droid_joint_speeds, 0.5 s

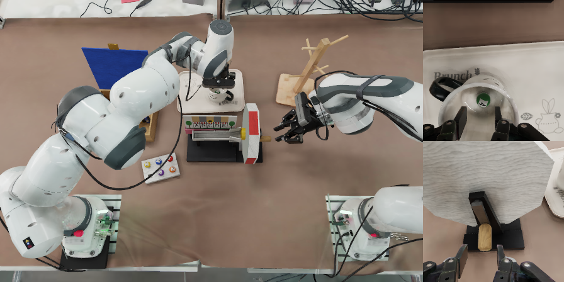R joints -6 -8 37 -157 82 136 -124, 298 -216 135, -12 67 -73, 98 -2 -18, 40. L joints -57 50 19 -74 -17 122 146, 543 15 82, 1 1 -100, 2 100 1, 37. Camera -43 27 1046, 32 1 -95, 0 -100 -1

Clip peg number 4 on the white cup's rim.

[0.00, 0.00, 0.00, 0.00, 0.00, 0.00, 0.00, 0.53, -0.03, -0.18, 0.06, -0.07, 0.01, -0.12, -0.04, 0.56]
